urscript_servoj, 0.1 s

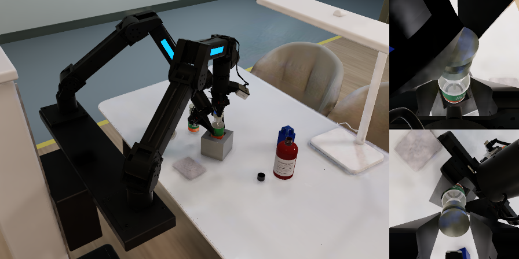R joints 30 150 135 -75 2 65, 435 -6 180, -1 0 -100, 58 82 -1, 35. L joints -16 143 83 -1 47 -125, 434 -7 109, 9 -78 -62, -99 -11 0, 44. Camera -269 -857 871, 47 67 -57, 82 -58 0
servoj([0.5155, 2.6112, 2.3554, -1.3053, 0.0343, 1.1286]) # right
rq_move(147) # right
servoj([-0.2826, 2.4998, 1.4558, -0.0230, 0.8264, -2.1804]) # left
rq_move(120) # left

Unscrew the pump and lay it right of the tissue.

servoj([0.5201, 2.5941, 2.4605, -1.4143, 0.0314, 1.1187]) # right
rq_move(187) # right
rq_move(163) # left
